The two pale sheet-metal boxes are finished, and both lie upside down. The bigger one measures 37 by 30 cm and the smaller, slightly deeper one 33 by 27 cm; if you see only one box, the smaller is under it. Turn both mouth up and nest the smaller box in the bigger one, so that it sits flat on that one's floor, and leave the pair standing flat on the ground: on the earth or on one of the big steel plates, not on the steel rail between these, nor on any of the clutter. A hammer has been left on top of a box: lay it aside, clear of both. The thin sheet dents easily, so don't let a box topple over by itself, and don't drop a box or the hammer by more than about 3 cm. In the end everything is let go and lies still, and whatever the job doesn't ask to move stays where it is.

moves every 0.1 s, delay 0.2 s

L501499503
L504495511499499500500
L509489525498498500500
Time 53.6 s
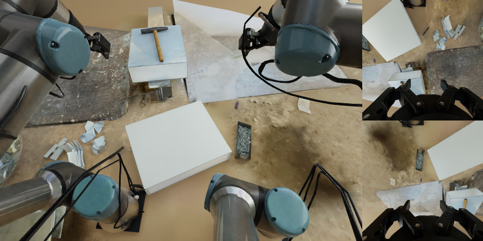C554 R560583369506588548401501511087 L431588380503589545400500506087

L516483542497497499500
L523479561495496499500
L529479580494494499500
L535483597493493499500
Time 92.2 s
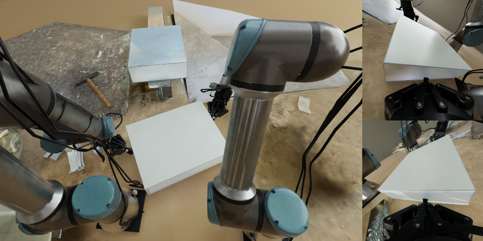C554 R534684379459564434447542574000 L444684342575564483515458410000

R499500500 L501500501
R498501499 L502500501
R498501498 L503501501
R497502498 L503501501
R497502497 L503501500
R497499498 L503499500
R497497499 L502497500
R496490500499500499500 L501490502498500499500
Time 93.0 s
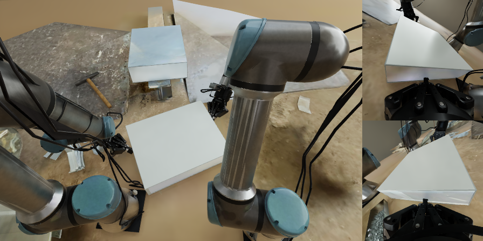C554 R533685379459564435447542574000 L444684343575564483515459410000

R495484502498500499500 L500484504
R494474505497500499500 L499475507497500498500
R493467508496500499500 L498468510496500498500
R492462509495500499500 L497462511496500498500
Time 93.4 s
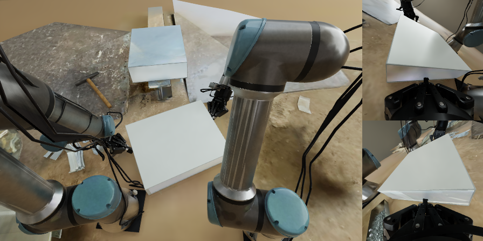C554 R533684379460564434447542573000 L444682343575564482515458411000

R492459510495500498500 L497459512495500498500
R493457510495500498500 L497457514495500498500
R494456509495501498500 L497456515495500497500
R496455508495502498500 L498456518495502497500
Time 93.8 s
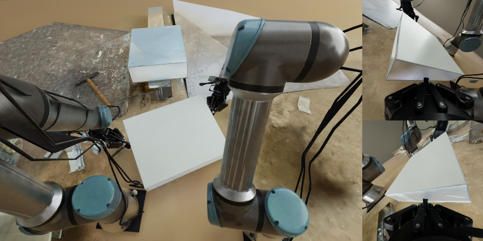C554 R532676382461562432448546572000 L443674345576562480514454412000

R498455507495503498500 L499456520495503497500
R502456505495505499500 L500456523495505497500
R504456504495507499500 L502456526495506498500
R507457502495508499500 L504456529496507498500
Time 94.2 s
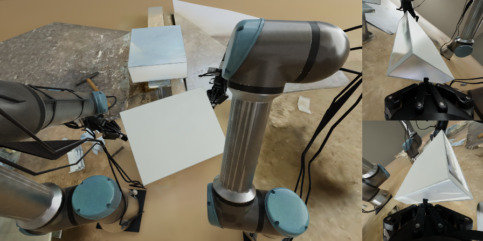C554 R532666384461560430449550571000 L442664349576560476512450414000

R508457502495509499500 L504457530495508498500
R509457501495510499500 L505458532495509498500
R510455501495510499500 L506457533495510498500
R512446501494512498500 L507449540494512498500
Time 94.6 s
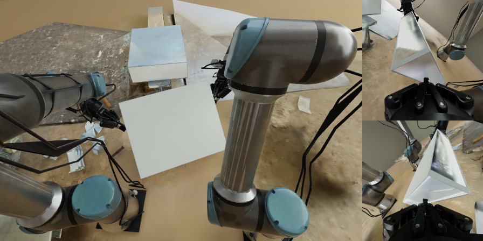C554 R534657385458557430453553571000 L442655354576558471508447415000

R512446501494512498500 L508450539494512498500
R510450500495511499500 L507454535495511498500
R508453499496511499500 L507456533495510498500
R505454497497510500500 L506457530497509498500
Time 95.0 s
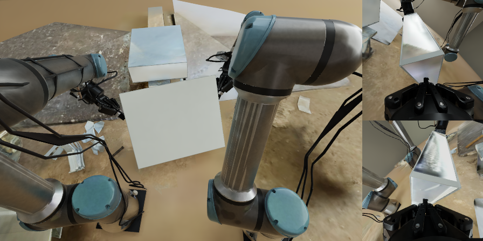C554 R537647385453555431460557572000 L443644362573556462500444417000

R504454496498510500500 L505457527498509499500
R502457496503509501500 L504460524502508500500
R501461496507508501500 L503458524507508500500
R501472497515505502500 L504460524514508501500
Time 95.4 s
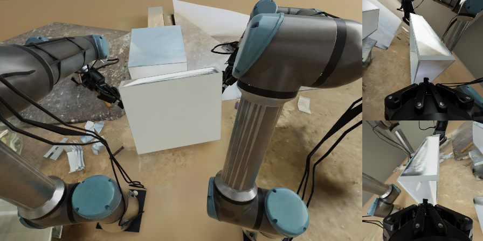C554 R539636384447553433467559573000 L443636368571554456494442419000

R499483498521503503500 L504473517520506502500
R497492498526502504500 L504486510525503503500
R497496499530501504500 L503494507528502503500
R495497499536501505500 L503499503530501503500
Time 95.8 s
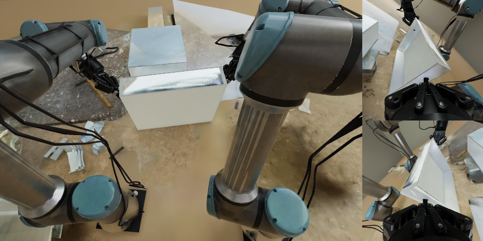C554 R540630384444557440470554579000 L444628373568559457489450414000

R495497500537501505500 L503501503530500503500
R495499500534500505500 L503501502531500503500
R495499500533500505500 L503501502530500503500
R495501500532500504500 L503502501530500503500
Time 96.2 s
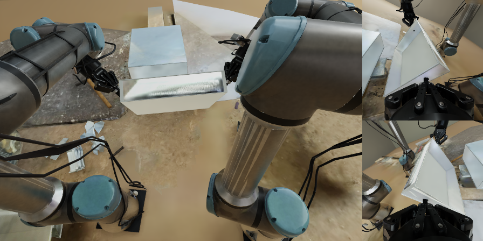C554 R540629384442569457469530590000 L443627374566570472489472405000

R496502500533500505500 L503504501532500503500
R496508497533500504500 L504509499532500503500
R496512495525500503500 L505514497526500503500
R497517493515500502500 L505517494516500501500
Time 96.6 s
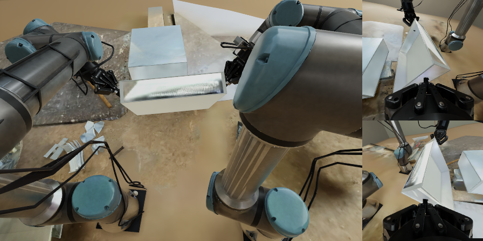C554 R540630384440575473469510595000 L443628375564575486490490401000

R496517493508500502500 L505518494509500500500
R497517490504500501500 L505517490504500499500
R498518486503500501500 L506519486
R498520482 L507521482
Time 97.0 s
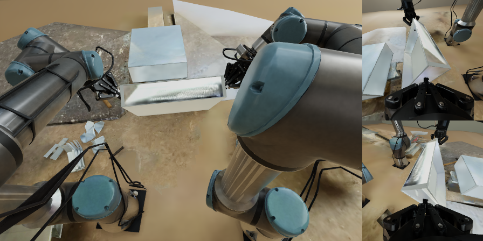C554 R540633383439578485469495595000 L443630374562578498490506401000

R498522480 L508523481
R498519478 L508519479
R498513478 L507514478
R499512475 L508515473
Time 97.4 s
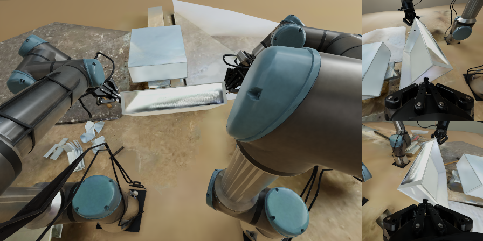C554 R540637380439578486469493595000 L443634371562578500490507401000

R499513473 L509517471
R499511473 L509515472
R499509474499500501500 L508513473
R499508475 L510514468499501499500
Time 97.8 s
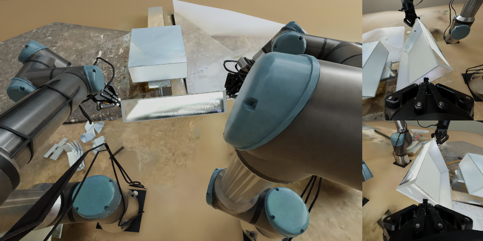C554 R540639375439578486469492595000 L444636368562578500490508401000

R499507477 L509512472
R498507477497500501500 L508510474497500499500
R498507477497500501500 L507509476496500499500
R498508476496500500500 L507509476496500498500
